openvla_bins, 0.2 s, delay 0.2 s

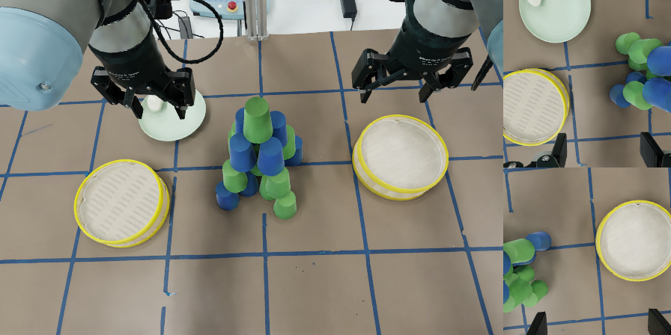R 231 -113 533, 7 35 93, 100 2 -8, 89. L -151 -92 540, 4 39 92, 100 4 -5, 68. Camera 813, -5 -40 -91

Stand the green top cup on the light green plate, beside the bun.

128 128 128 128 128 128 253 157 123 129 127 127 125 195
